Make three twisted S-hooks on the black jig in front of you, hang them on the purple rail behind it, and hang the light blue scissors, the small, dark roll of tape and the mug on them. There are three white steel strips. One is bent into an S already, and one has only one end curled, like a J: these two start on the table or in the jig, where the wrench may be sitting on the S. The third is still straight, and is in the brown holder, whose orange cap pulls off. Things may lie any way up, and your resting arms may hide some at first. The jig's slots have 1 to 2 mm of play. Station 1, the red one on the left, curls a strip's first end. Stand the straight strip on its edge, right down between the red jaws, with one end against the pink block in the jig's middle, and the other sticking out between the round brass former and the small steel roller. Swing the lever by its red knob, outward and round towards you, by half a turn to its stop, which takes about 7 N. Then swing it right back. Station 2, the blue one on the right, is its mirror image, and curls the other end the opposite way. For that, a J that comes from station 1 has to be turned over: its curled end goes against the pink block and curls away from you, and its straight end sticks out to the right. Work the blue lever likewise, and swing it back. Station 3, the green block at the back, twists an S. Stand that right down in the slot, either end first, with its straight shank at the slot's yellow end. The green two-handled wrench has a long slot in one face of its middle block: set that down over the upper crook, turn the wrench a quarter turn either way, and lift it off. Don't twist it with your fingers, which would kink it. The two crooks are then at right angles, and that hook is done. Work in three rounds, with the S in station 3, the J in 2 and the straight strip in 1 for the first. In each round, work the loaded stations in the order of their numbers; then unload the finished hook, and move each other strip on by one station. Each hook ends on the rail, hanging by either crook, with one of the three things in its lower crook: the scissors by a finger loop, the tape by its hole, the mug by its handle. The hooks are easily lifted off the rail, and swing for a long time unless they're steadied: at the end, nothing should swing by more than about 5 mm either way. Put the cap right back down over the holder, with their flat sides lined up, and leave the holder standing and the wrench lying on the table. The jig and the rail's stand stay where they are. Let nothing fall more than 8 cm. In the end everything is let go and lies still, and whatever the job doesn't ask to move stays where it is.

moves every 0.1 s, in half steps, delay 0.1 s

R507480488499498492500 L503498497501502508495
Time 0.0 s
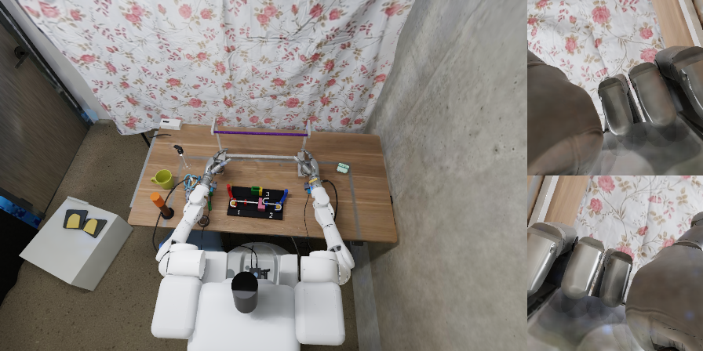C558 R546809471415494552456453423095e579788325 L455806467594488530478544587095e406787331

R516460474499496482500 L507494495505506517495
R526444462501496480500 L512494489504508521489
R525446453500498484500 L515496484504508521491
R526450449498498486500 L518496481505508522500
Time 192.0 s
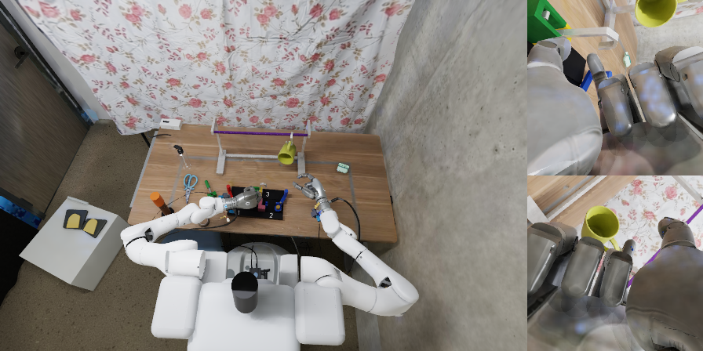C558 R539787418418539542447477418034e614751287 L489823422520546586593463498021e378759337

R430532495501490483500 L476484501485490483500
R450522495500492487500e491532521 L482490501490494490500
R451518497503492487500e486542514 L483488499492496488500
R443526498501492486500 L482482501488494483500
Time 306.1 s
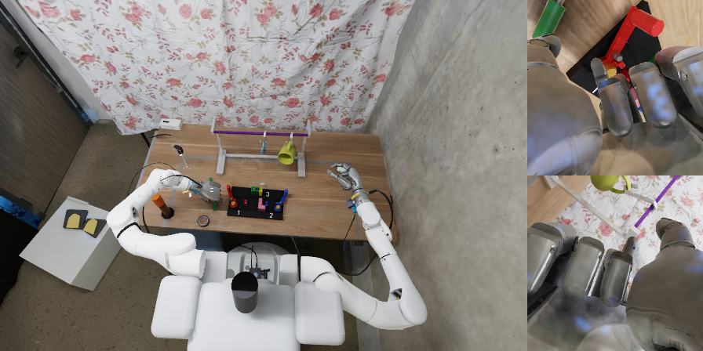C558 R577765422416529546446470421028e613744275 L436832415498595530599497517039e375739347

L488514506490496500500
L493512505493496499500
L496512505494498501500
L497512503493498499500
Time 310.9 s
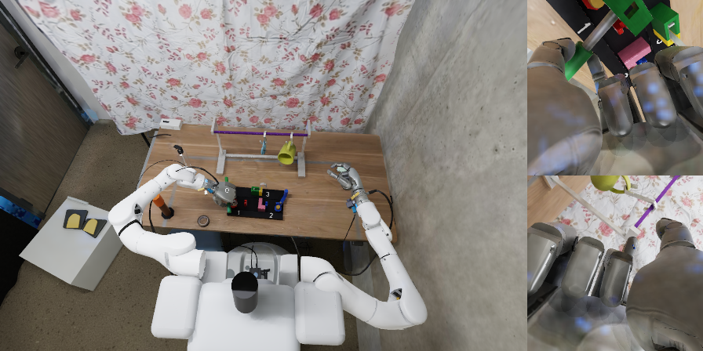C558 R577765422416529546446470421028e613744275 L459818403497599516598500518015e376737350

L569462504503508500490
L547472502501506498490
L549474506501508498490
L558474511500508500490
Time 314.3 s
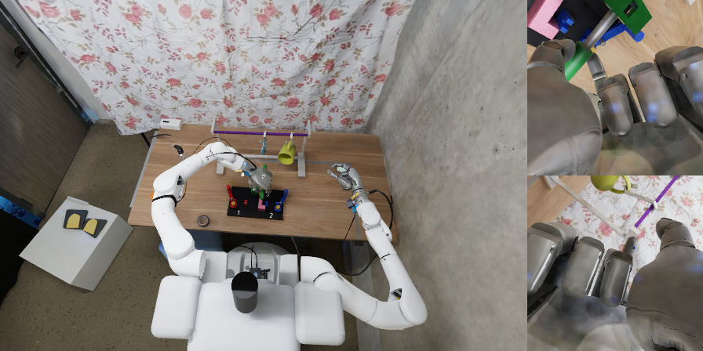C558 R577765422416529546446470421028e613744275 L499813419503598519600497496015e409736380

L499522494
L500520497
L500520497
L500518497
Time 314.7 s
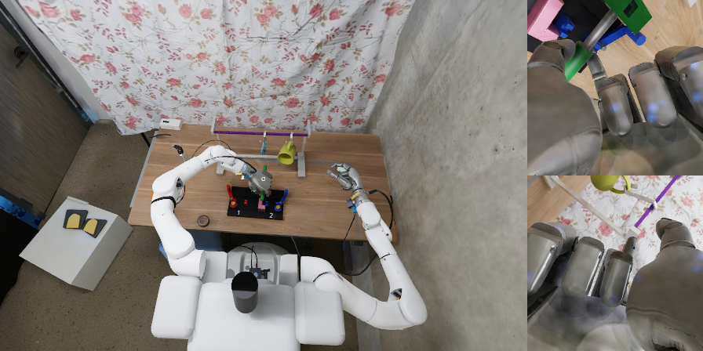C558 R577765422416529546446470421028e613744275 L499816419504598521600497496015e408737379

L500518497e505496504
L500518497e505496504
L498514499
L500508500
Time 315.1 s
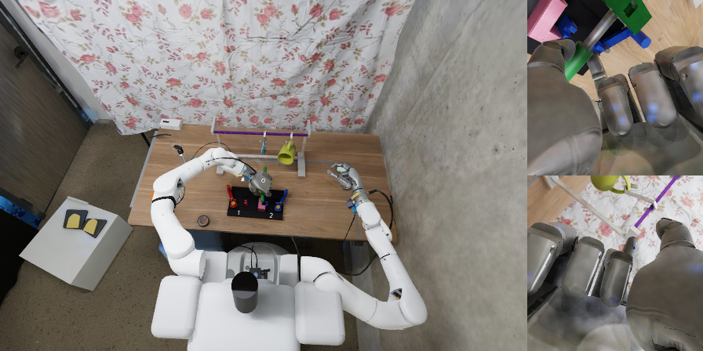C558 R577765422416529546446470421028e613744275 L499819418504598521600497496015e408738379

hold
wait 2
L504502501499490502490
L509502502497482500490
L513502503498474499490
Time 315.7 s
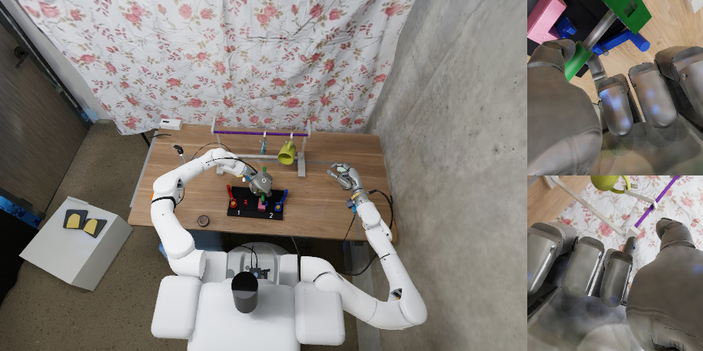C558 R577765422416529546446470421028e613744275 L500820419502598520600497501015e407738378

L516502505501468498490
L516502505501466498490
L516502505500464500490
L517502508500464500490
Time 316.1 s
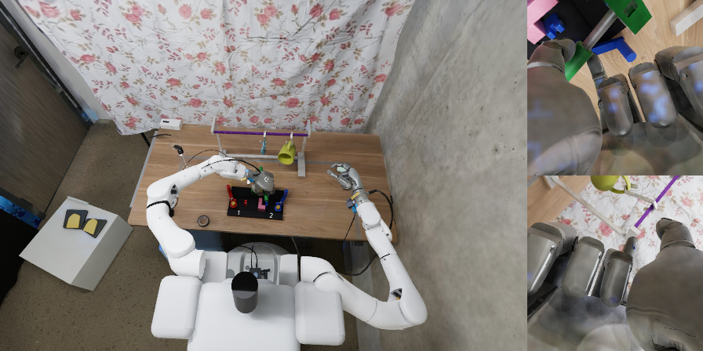C558 R577765422416529546446470421028e613744275 L503820420498598520597497523015e401742374

L514502508500466500490
L512502510500466500490
L514502511500464500490
L513502513501464498490
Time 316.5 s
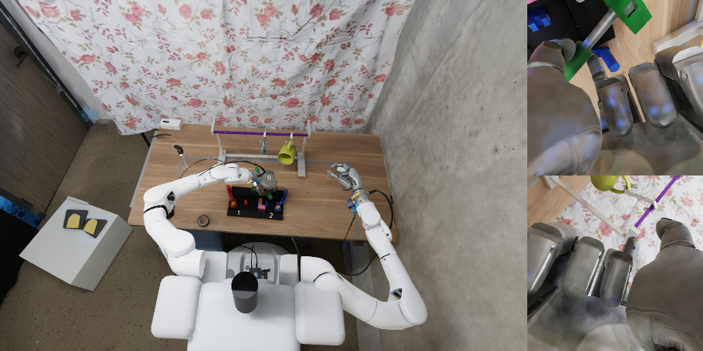C558 R577765422416529546446470421028e613744275 L507820422493598519588497547015e398746370

L510500513501466498490
L509500515500466500490
L509500515500464500490
L507502516500464500490
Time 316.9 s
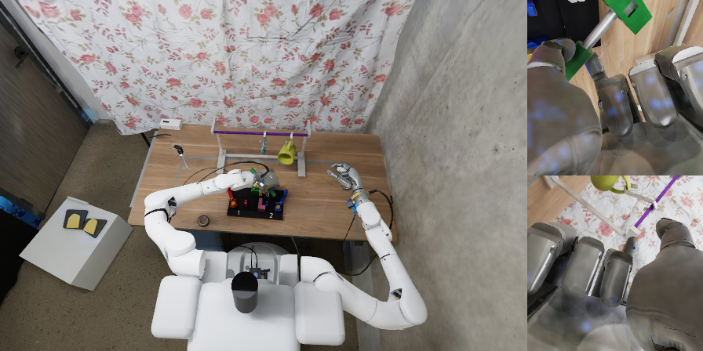C558 R577765422416529546446470421028e613744275 L509820425489598517574497567015e398750368

L507502516500464500490
L506502518500464500490
L506502518500464500490
L503502518500464500490
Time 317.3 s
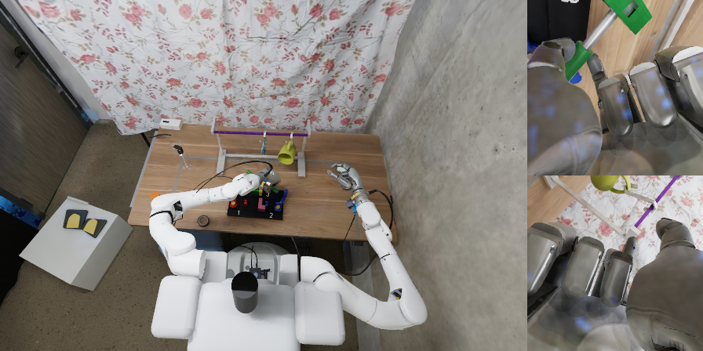C558 R577765422416529546446470421028e613744275 L511820428485598514555496584015e403756367

L503502518498466499490e540536499
L502502520498466499490e544534500
L502502520498464499490
L499502520500464500490
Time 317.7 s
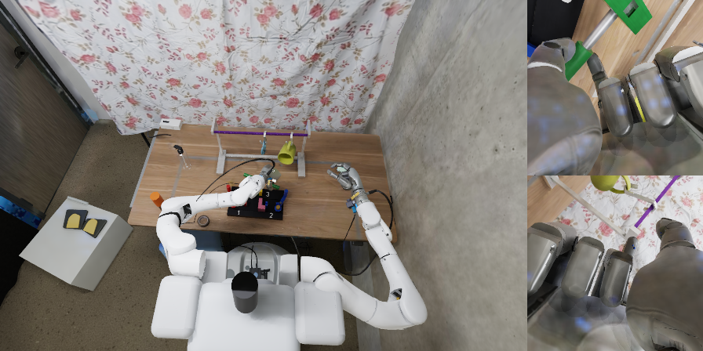C558 R577765422416529546446470421028e613744275 L512820432482598510533497594015e411762368

L499502520500464500490
L498502519500466500490
L497504516500470500490
L498504512499478502490
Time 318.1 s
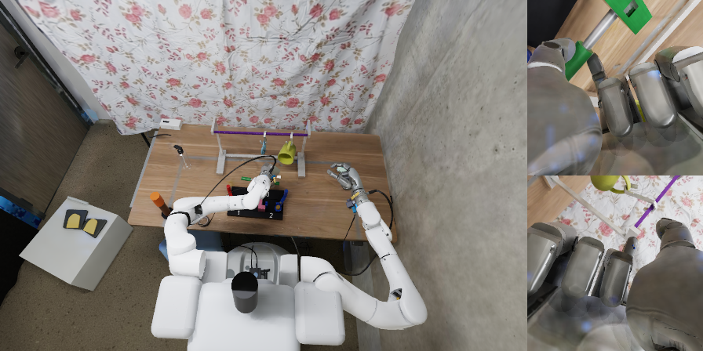C558 R577765422416529546446470421028e613744275 L511819436481598505508496600015e421765369

L497504510499482502490
L496502512500480500490
L496502505500494500490
L500502497499510502490
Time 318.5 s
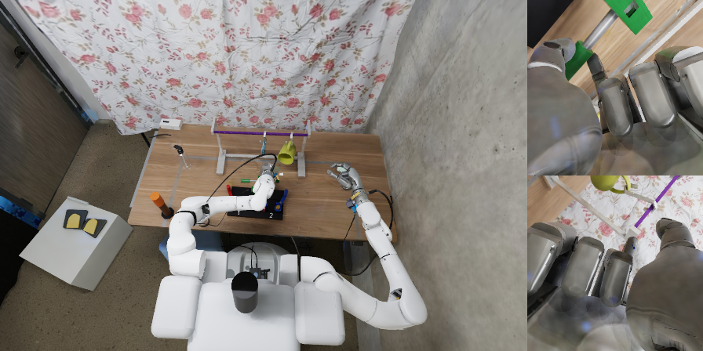C558 R577765422416529546446470421028e613744275 L511820438481598503496496600015e427765370

L497500497500510500490
hold
hold
hold
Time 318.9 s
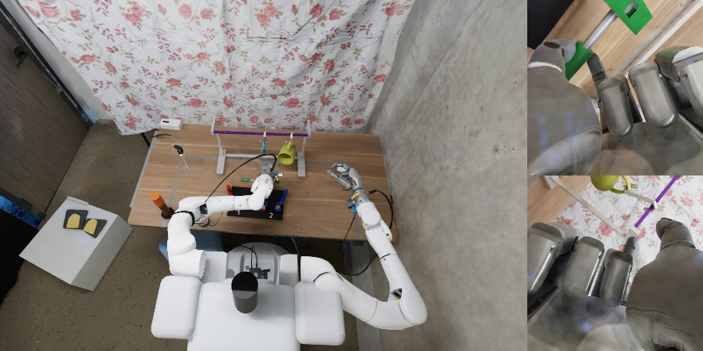C558 R577765422416529546446470421028e613744275 L511820438481598503500497600015e425765370

hold
L500486500
L500472500
L491446508
L480428515
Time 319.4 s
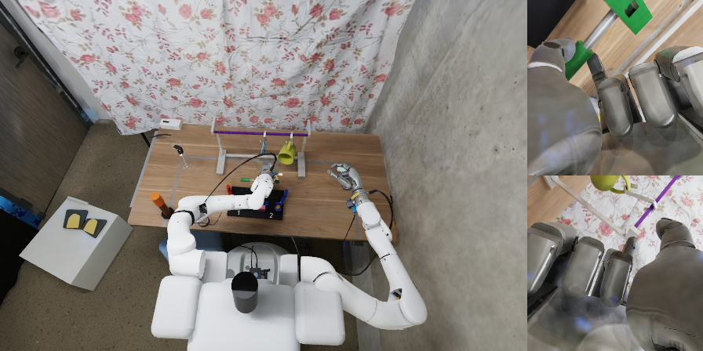C558 R577765422416529546446470421028e613744275 L511817437480598502500498600015e424764371

L457442527
L440464533
L427480533e438472497
L454486522e460476501
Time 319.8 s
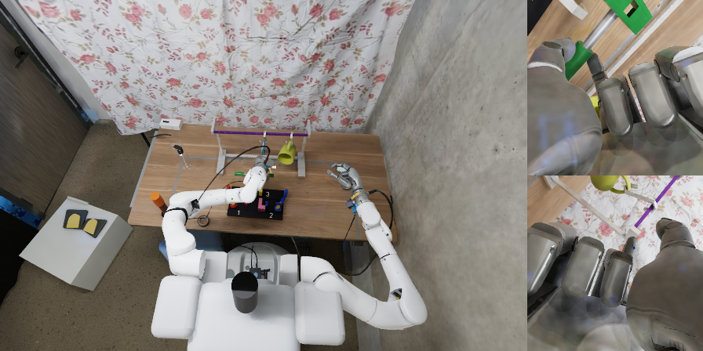C558 R577765422416529546446470421028e613744275 L502809441481598503501498600015e417759372

L452490521
L442498518
L424504524
L450504514
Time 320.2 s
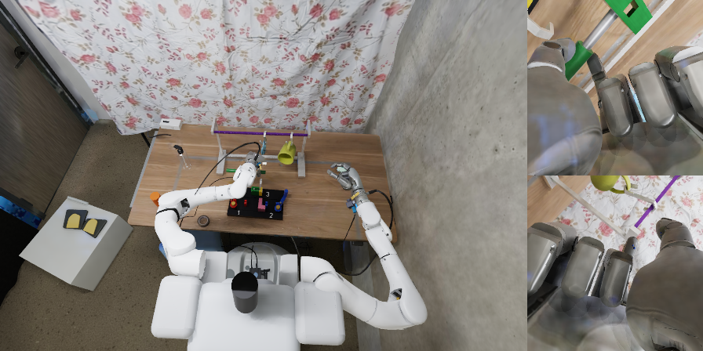C558 R577765422416529546446470421028e613744275 L491807445481598503501497600015e407756370

L451508509
L442514508501500498490
L423520512
L448514507
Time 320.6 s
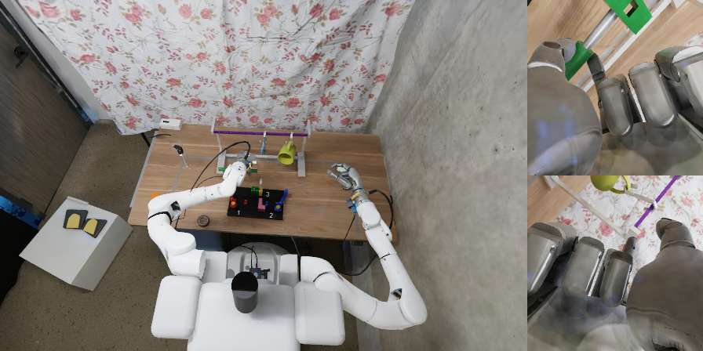C558 R577765422416529546446470421028e613744275 L480809448481598504501496600015e399755366

L451518504
L445522504
L427530505
L449520503
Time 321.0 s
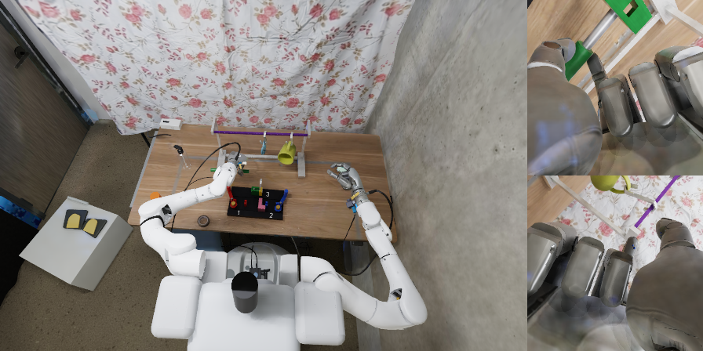C558 R577765422416529546446470421028e613744275 L469813449481598504501496600015e392754360

L452522499
L446530500
L429538499500500500490
L450526498
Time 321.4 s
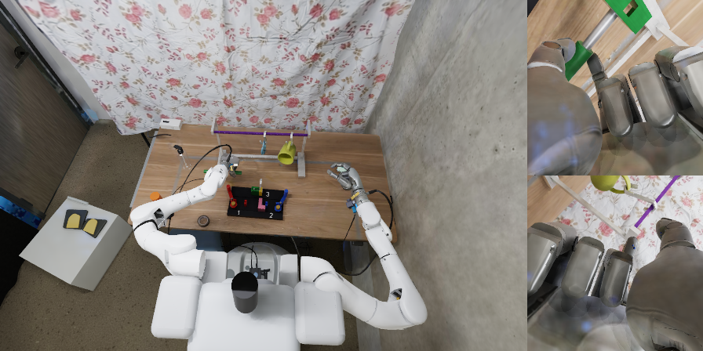C558 R577765422416529546446470421028e613744275 L459818449482598505501495600015e386753355

L451528497
L448534497
L430546495
L451532497
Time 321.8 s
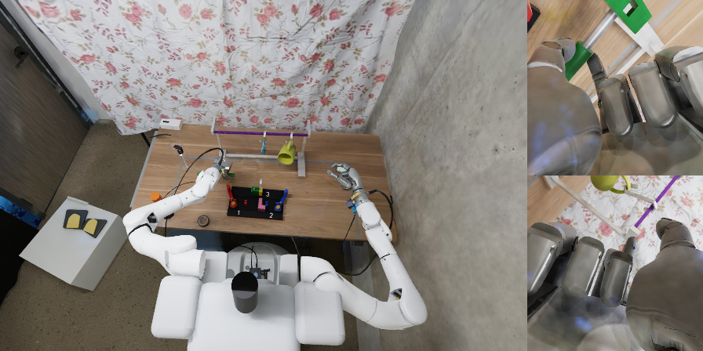C558 R577765422416529546446470421028e613744275 L450824449482598505501495600015e381751349

L455534495
L453540495
L434552490
L455536492
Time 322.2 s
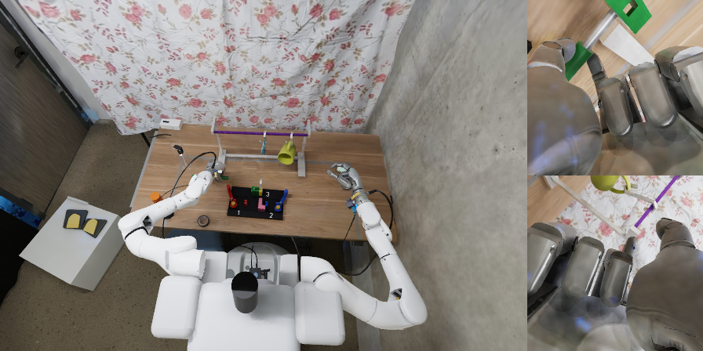C558 R577765422416529546446470421028e613744275 L440831449482598505501495600015e378751345

L468536492
L477540494
L471546492
L481532492
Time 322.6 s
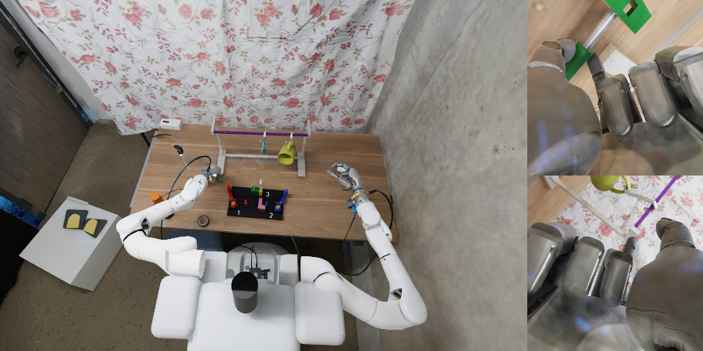C558 R577765422416529546446470421028e613744275 L434838448482598505501495600015e377751343

L493526497
L501526498
L503528497
L501524496
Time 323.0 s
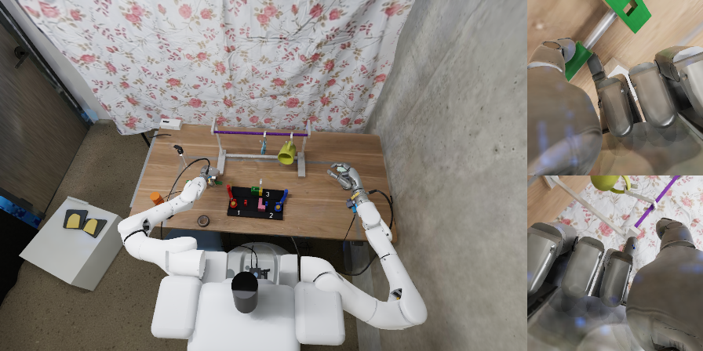C558 R577765422416529546446470421028e613744275 L432843447482598505500495600015e378753343

L500518497
L501516498e507516495
L501516498e507516495
L503520497
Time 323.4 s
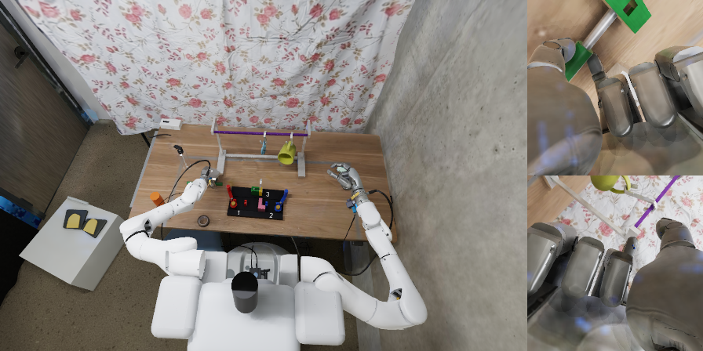C558 R577765422416529546446470421028e613744275 L432846447481598505501495600015e379755343

L500516497
L501506498
L501504498
L501504498
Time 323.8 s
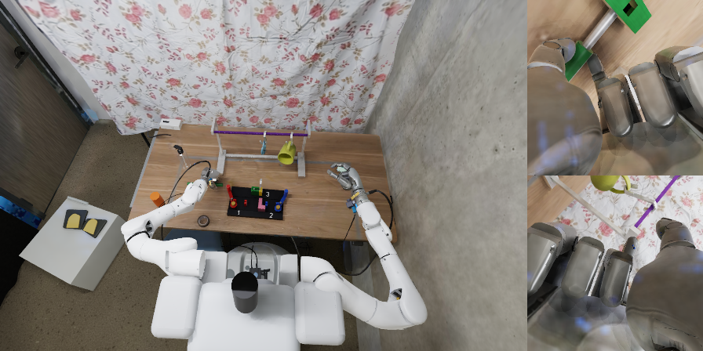C558 R577765422416529546446470421028e613744275 L432847447482598505501495600015e379756342

L501504498
L500504497
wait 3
L501502498500500500514
L501500498
L501500498500500500513
L500498500500500500505
L499496502500500500516
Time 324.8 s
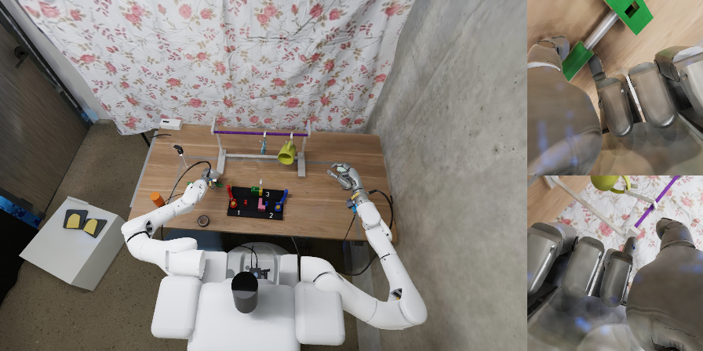C558 R577765422416529546446470421028e613744275 L432848447482598505501495600024e379756342

L499496502500500500515
L503478500500500500507
L507458501
L509444505
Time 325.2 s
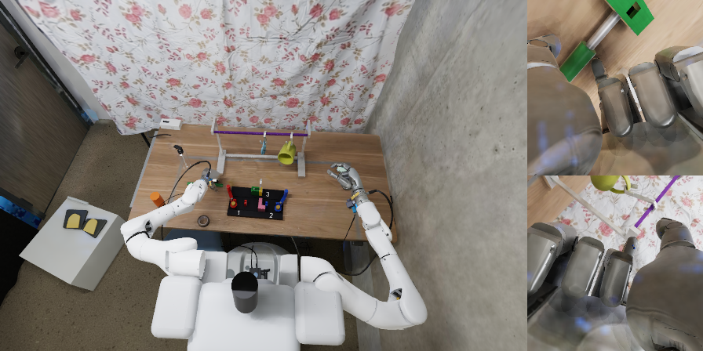C558 R577765422416529546446470421028e613744275 L433846446481598504501497600038e379755342

L509444505
L510454503503508503500
L510460503506516505500
L516454500507526508500
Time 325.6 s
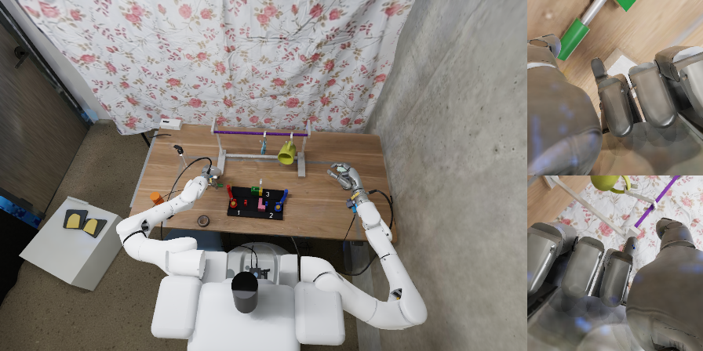C558 R577765422416529546446470421028e613744275 L435837446481598506505495600038e377751341

L522448495508534509500
L533444494508536509500
L539444490507536511500
L550446486507536511496
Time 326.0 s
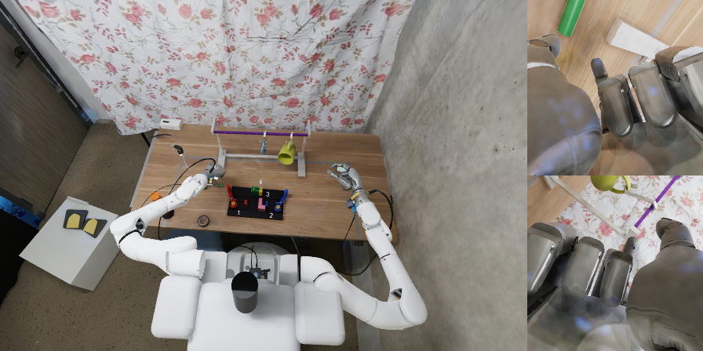C558 R577765422416529546446470421028e613744275 L441829444477596515528492596038e374746341

L554448487508536509500
L558452485508536509500
L558454485508534509500
L540468491506522505500e505506507
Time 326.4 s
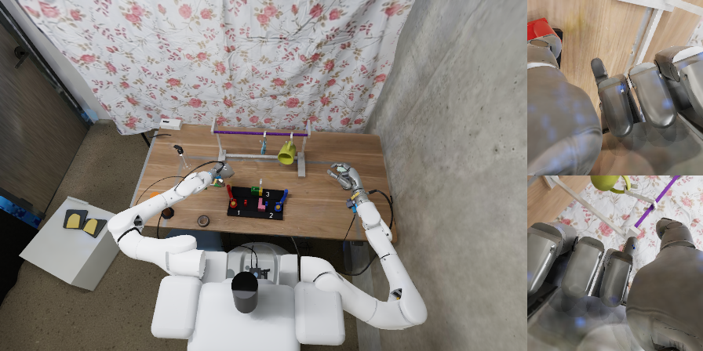C558 R577765422416529546446470421028e613744275 L452820440475594525552491585038e374743342

L545470492506522505500e508512509
L555474483505530507500
L547480484503524505500
L546476491505522507500
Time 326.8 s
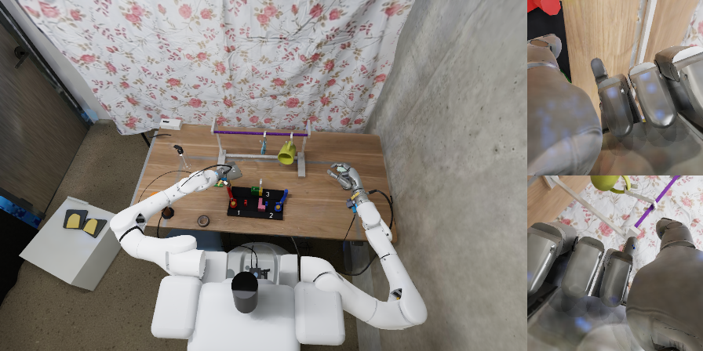C558 R577765422416529546446470421028e613744275 L461815436476592532567491574038e375744345

L557474487507528508500
L550478489505524504500
L549482491506524505495
L558484488508530509495
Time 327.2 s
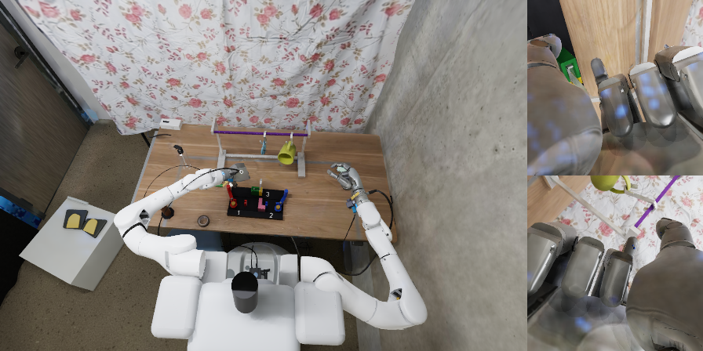C558 R577765422416529546446470421028e613744275 L470812433478589539579493561036e378744349

L547486489503522505500
L545486492503524505500
L550490492507530508500
L565494486508538509500
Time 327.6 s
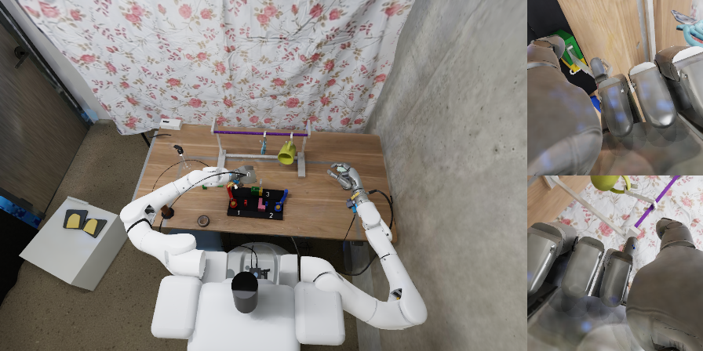C558 R577765422416529546446470421028e613744275 L480810431481587546589495545032e382745355

L561498488508536509500
L537498496503522505500
L530502498503522505500
L528508500505526507500e533506526
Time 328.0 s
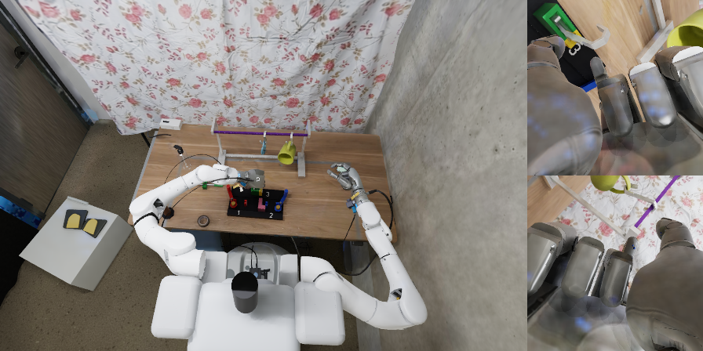C558 R577765422416529546446470421028e613744275 L489811428487584553597499525032e388746362

L528506497503522505500e528508523
L523506500505518504500
L517510504503518505500
L514512501502516504500
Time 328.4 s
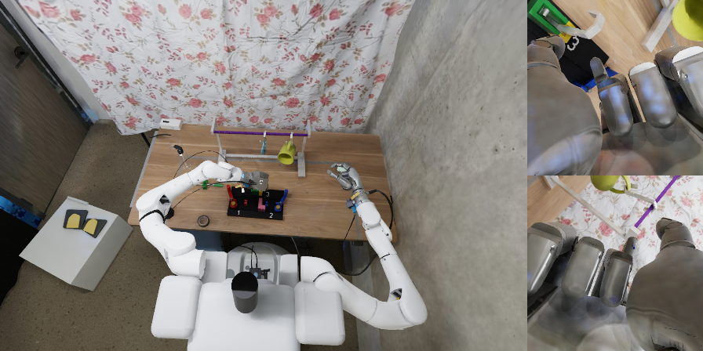C558 R577765422416529546446470421028e613744275 L494813427492582557600503509032e393747366

L513508503502514504500
L507506501502510501500
L506506502503510503500
L505510504502512504500
